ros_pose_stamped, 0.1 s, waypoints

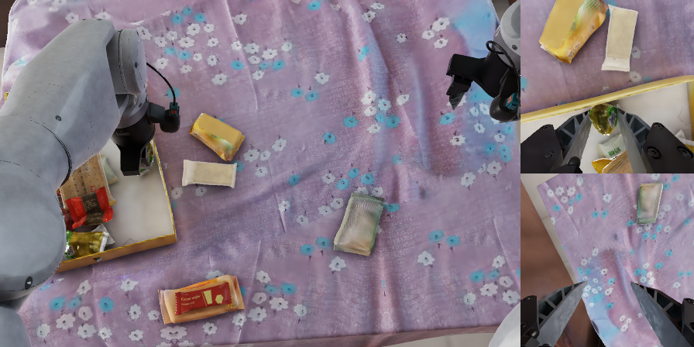R 294 -444 157, 0 0 -100, 71 71 0, 65. L 503 21 35, -3 1 -100, -92 39 3, 33. Camera 100 2 825, 34 -17 -93, -44 -90 0
right_pose: {position: {x: 0.2938, y: -0.4443, z: 0.1575}, orientation: {x: -0.383, y: -0.924, z: 0.001, w: 0.001}}
right_gripper: {position: 0.0654}
left_pose: {position: {x: 0.5033, y: 0.0209, z: 0.0348}, orientation: {x: 0.552, y: -0.834, z: -0.014, w: 0.010}}
left_gripper: {position: 0.0328}

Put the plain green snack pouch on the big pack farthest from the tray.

right_pose: {position: {x: 0.2940, y: -0.4441, z: 0.1576}, orientation: {x: -0.383, y: -0.924, z: 0.001, w: 0.002}}
right_gripper: {position: 0.0647}
left_pose: {position: {x: 0.5026, y: 0.0222, z: 0.0975}, orientation: {x: 0.554, y: -0.832, z: -0.010, w: 0.008}}
left_gripper: {position: 0.0278}
